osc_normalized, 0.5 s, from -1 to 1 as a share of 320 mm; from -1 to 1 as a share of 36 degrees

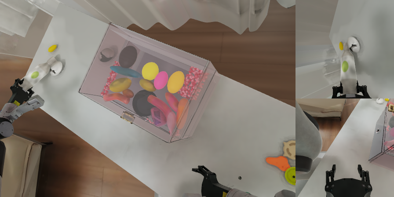R 129 -69 122, 4 78 -63, 100 -5 1, 68. L 434 684 86, 78 23 -59, -55 -19 -81, 36. Camera 300 -198 847, 10 38 -92, 5 -93 -37

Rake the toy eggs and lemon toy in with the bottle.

[0.000, 0.000, 0.000, 0.000, 0.000, 0.000, -1.00, -0.037, -0.063, 0.001, -0.001, -0.004, -0.032, 1.00]
